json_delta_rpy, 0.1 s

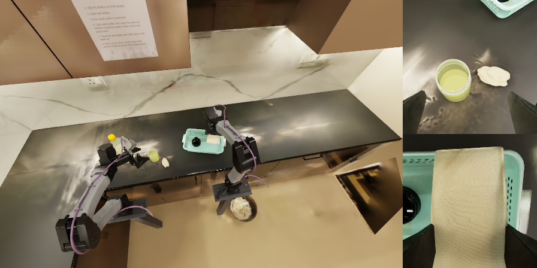R 337 -270 130, 50 -18 -84, -31 -95 2, 62. L 247 176 168, 53 -77 -35, -82 -57 2, 86. Camera -233 -82 971, 57 -10 -82, -18 -98 0

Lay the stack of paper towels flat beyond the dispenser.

{"right": {"position": {"x": 0.1, "y": 0.4, "z": 0.8}, "rotation": {"roll": 0.0, "pitch": 0.1, "yaw": -0.2}, "grip": 0.24}, "left": {"grip": 1.00}}
